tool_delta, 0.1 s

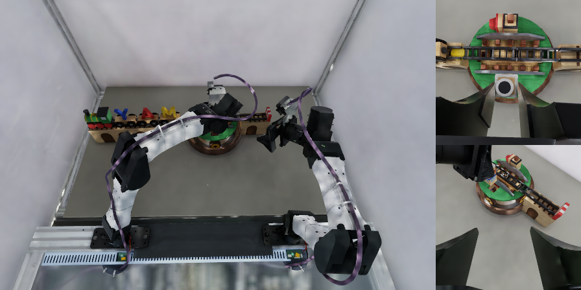R 182 651 483, -68 34 64, 68 -1 73, 84. L -2 721 584, -7 60 80, 100 0 8, 32. Camera 902, 1 84 54, 100 -2 0

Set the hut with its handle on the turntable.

R500500500500500500501 L504501498499503499486
